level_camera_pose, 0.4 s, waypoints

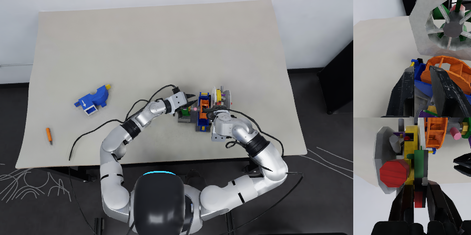R 137 846 339, 2 77 64, -100 0 3, 12. L 60 905 401, 86 31 40, 35 22 -91, 16. Camera 1051, -1 94 34, 100 1 0
R534712335502577564400500503012 L515726350586531540535522409016

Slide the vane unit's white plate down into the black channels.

R534714335504577564400500506000 L516726350587530540534522409017
